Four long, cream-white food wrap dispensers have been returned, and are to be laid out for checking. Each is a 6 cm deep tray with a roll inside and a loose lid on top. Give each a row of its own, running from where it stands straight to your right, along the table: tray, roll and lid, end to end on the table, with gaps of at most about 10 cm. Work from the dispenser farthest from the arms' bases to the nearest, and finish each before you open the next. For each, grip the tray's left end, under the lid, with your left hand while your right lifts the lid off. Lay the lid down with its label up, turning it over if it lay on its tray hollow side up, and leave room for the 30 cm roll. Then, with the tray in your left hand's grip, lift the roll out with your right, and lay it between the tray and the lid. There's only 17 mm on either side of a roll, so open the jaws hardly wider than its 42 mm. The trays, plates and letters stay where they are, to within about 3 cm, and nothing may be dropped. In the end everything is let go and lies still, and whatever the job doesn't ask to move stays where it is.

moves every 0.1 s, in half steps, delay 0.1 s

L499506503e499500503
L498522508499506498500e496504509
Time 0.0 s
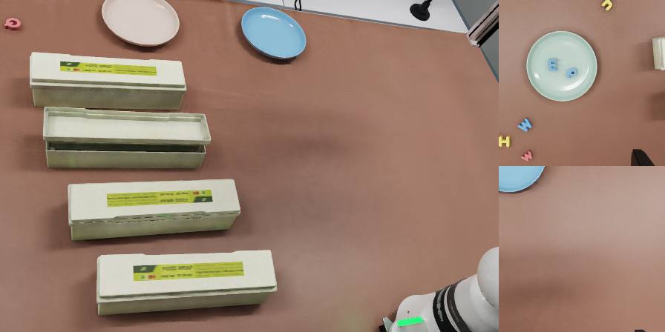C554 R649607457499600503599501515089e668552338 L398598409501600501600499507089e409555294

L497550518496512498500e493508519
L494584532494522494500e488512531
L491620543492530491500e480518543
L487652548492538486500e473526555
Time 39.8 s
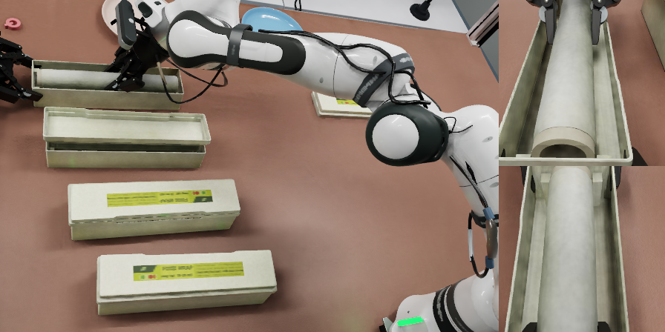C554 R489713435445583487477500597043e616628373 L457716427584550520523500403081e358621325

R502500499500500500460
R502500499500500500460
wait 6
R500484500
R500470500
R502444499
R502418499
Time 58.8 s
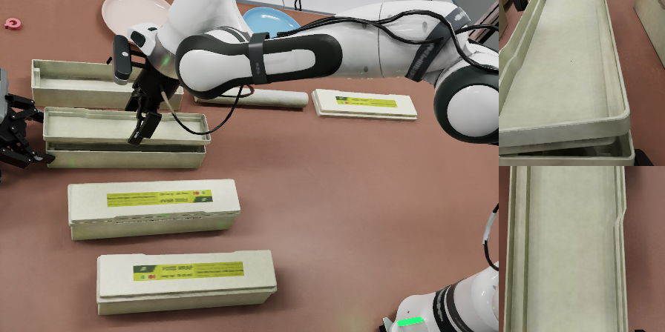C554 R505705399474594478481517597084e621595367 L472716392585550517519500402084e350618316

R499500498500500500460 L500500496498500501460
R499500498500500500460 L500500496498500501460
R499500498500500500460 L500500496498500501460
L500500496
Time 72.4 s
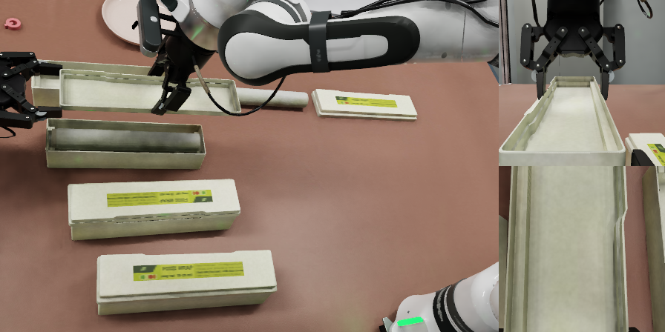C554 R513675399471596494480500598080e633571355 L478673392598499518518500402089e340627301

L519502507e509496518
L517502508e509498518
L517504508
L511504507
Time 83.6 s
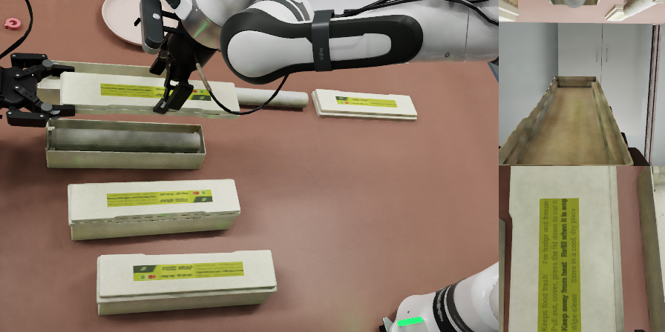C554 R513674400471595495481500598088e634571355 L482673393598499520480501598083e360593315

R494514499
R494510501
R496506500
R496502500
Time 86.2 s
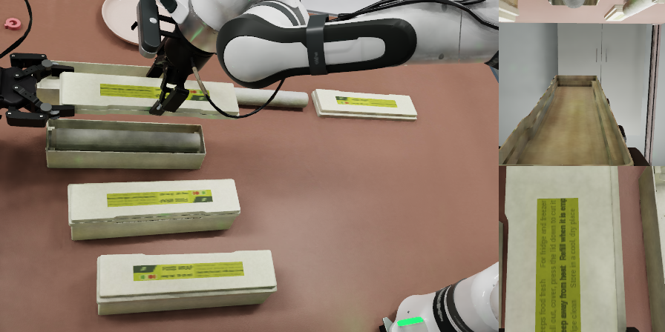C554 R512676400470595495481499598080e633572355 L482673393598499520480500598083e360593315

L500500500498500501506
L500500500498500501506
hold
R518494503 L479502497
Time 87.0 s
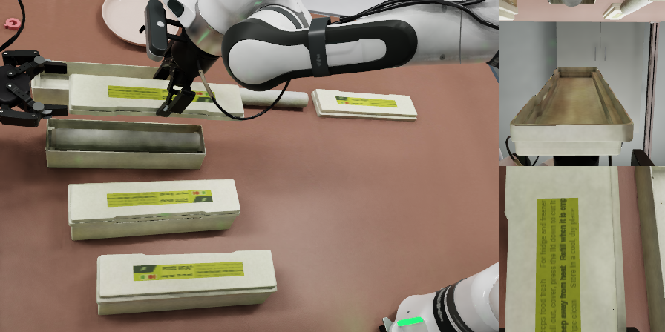C554 R517679402471596496482499598080e635571356 L478673393598498520480500598089e358593313

R596482499 L456508485
R597484494 L463510485
R598488491 L465510486498504504500
R602494493 L474510488512504509500
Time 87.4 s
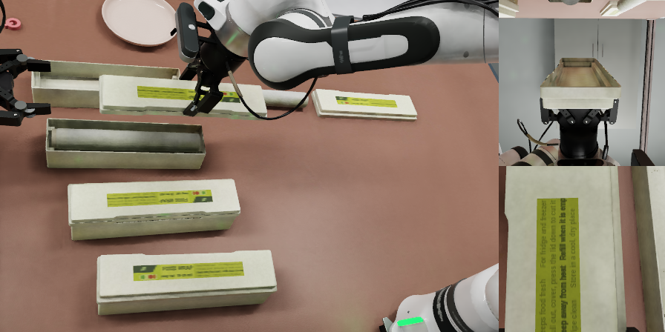C554 R530680406471596496482499598080e641567355 L472672392598497521479500598089e356593309

R603498495 L482510490528502511500
R598500495 L489508493539502513500
R599502497 L493508493557502516500
R599502497 L494506494573500518500
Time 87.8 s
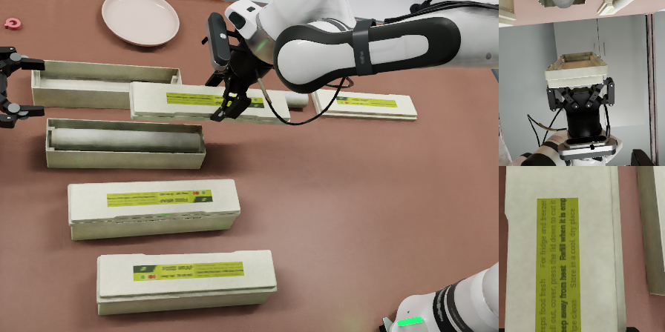C554 R544683409471596495482499598080e647563352 L470673391598498520480487597089e355592308

R595502498 L493506497580500519500
R596502499 L494504499591498521500
R596500499498498501490 L496506500598498522500
R593500499 L497506502600498520500
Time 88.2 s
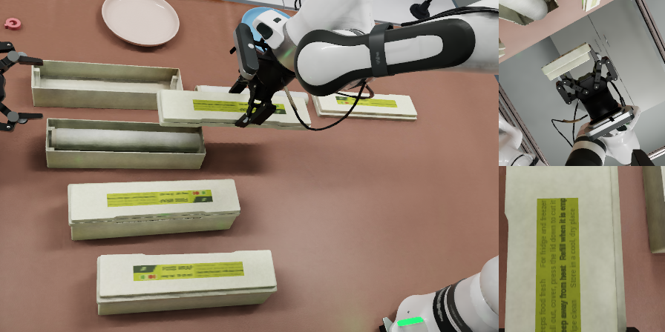C554 R560687411471596494481500598080e652560350 L470673390598500518485441579089e354592307

R594500500 L499504506601498519500
R593500501 L498504508605496517500
R590500501 L499502510604496516500
R593500501 L501502509606496515500
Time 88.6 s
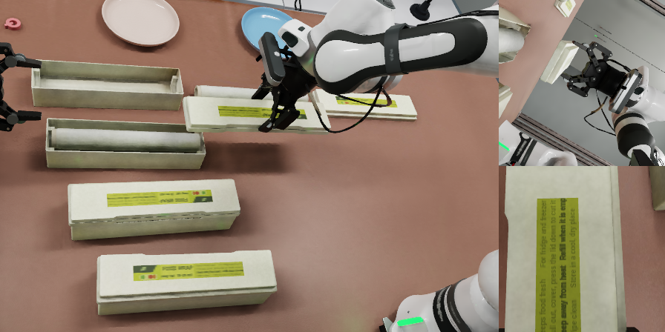C554 R572691413472596493481501598080e656558349 L469673389598502518494411544089e352593305

R593500501 L502502511607496513500
R591500502 L502500511604496513500
R592500504 L502500511606496512500
R593500506 L500498512607496513500
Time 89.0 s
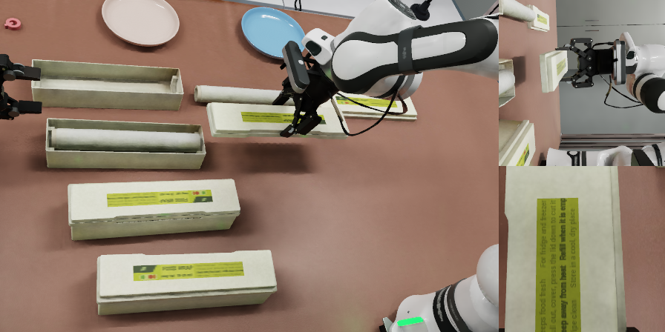C554 R587694416471596493481502598080e659557348 L469674389598502517505401485089e348599303

R591500507 L500498512604496513500
R592500509 L502498511604496513500
R592500509 L502498511606496515500
R590498508 L504498510603496514500
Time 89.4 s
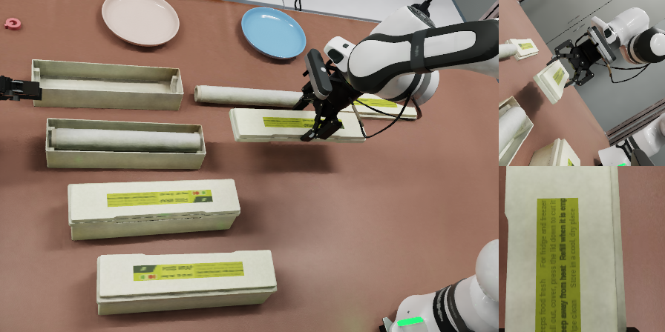C554 R601698419472596493481502598080e662556347 L469674389598502517513425435089e344606300

R590498508 L504496510599496512500
R590498508 L504496510593496510500
R588498509 L504496510588496509500
R590498508 L504496510575494507500e474588476
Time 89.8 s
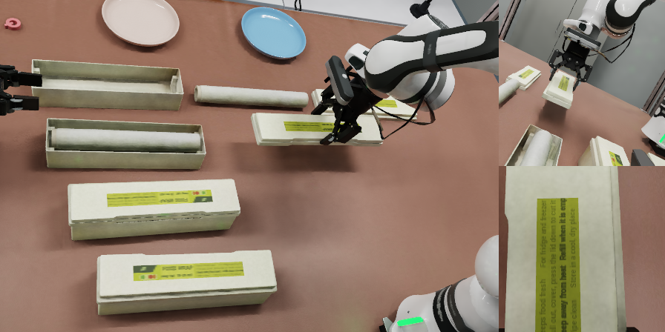C554 R615701421472596493481501598080e665556348 L469674390599502517517466407089e341613298

R590498508 L505496508564494505500e477582479
R585498508 L505496508556494503500
R585498508 L501510506536496506500
R583500509 L497526507520496509500
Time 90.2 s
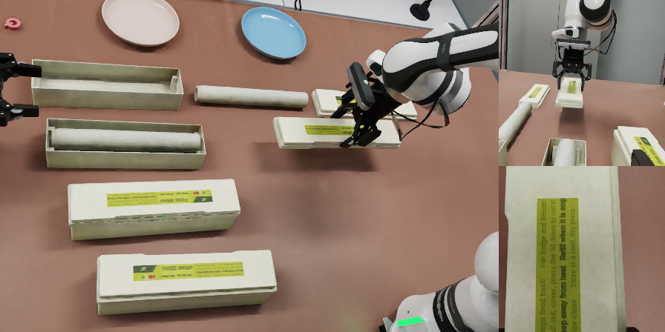C554 R630703424473596494481500598080e669556349 L469674390598502517517496402089e338619296

R581502509 L495538503507496512500
R581504509 L491556501501496521500
R581508509499496506490 L488574496498498527500
R579510510499496506490 L485586491496500531500
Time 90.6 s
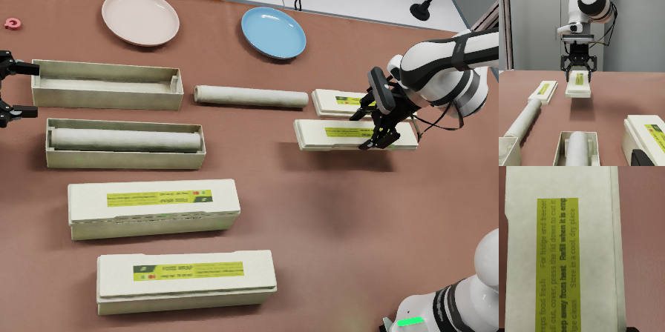C554 R642705426473596496482499598080e672556349 L467676391598506519520499402089e338620296

R580514511496496505490 L482600486493502538500
R581516513496498505490 L479610485490502544500
R579516517496496505490 L479612485489504547500
R579518521496496505490 L478610483489504547500
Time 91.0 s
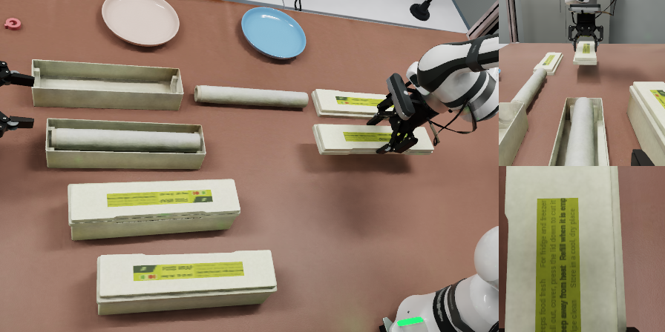C554 R658707428473596496482499598080e676557351 L465688391596520521521501402089e340615298

R581518525496496505490 L476606484489504547500
R580518526496496505490 L474600485488504545500
R573526523496496505490 L475588487489504540500
R560532521496494505490 L477576489491502534500
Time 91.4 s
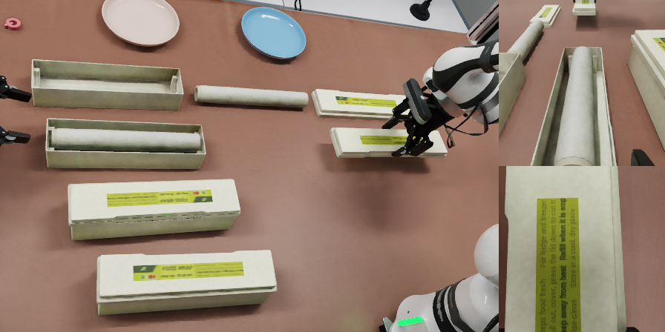C554 R671710431473596496483499598080e681560355 L462700390591537519520501402089e345608303

R547534518496494505490 L479564492492502529500
R533532515499494506490 L480556494492502526500
R520530513499496506490 L484544493493502519500
R512526511 L486534497493500516500
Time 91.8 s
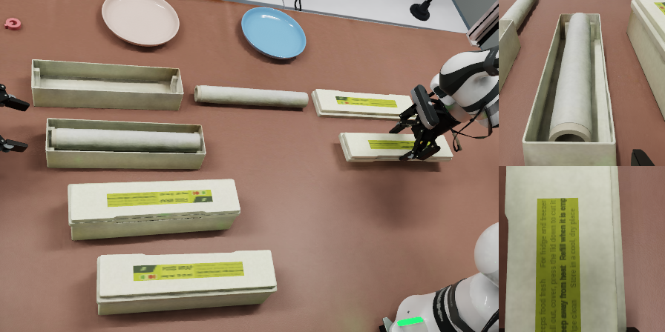C554 R677715432472596495482500598080e684562359 L461705389588544518520501402089e348604306

R507524512 L487526498496500512500
R503520512 L490524499495500510500
R502520511 L489524497495500510500
R504518510 L491522496495500510500
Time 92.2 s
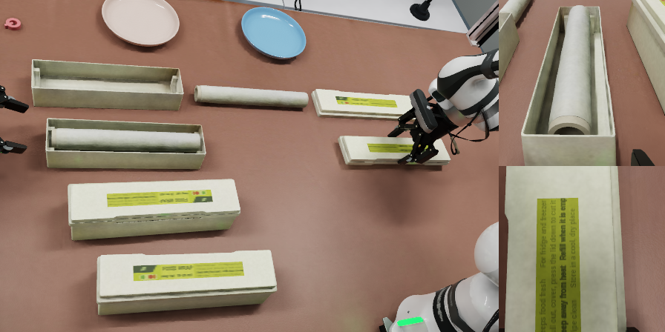C554 R678719432471596494482501598080e686565361 L461706389587546518520501402089e349603307

R504514510 L492520498496500509500
R504510510 L496512500497502507500
R503504512 L498506501
R502502511
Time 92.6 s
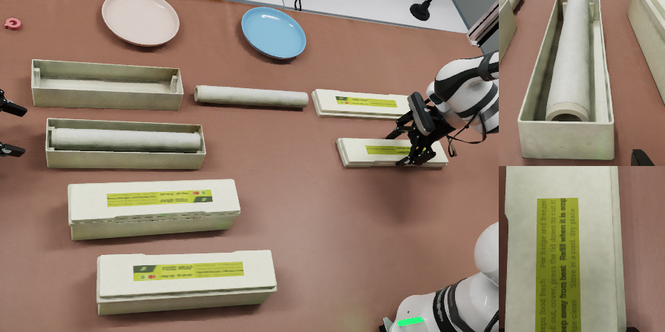C554 R678721432471596494482501598080e687566363 L460709388585550517519500402089e350601308

R502500511 L498500504
R504500510
R504502510
R503502508
